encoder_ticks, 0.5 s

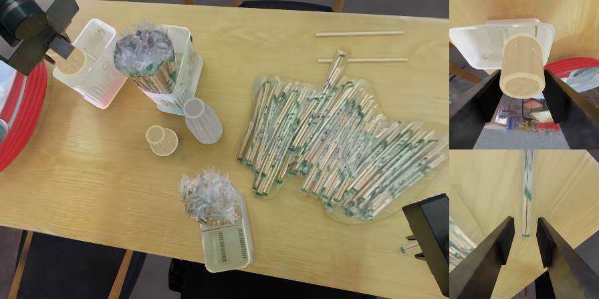R joints -100 92 87 -120 -2 110 64, 313 -278 30, 0 0 -100, -89 -46 0, 27. L joints -131 -68 139 -90 -24 108 75, 575 436 199, 15 32 -93, -91 43 0, 42. Camera 277 -33 788, 22 18 -96, 15 -98 -15
913,3093,3042,683,2021,3300,2777,27,553,1278,3632,1029,1774,3278,2903,42

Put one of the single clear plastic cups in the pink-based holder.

913,3072,3025,704,2035,3282,2802,26,580,1278,3638,1055,1791,3240,2893,36
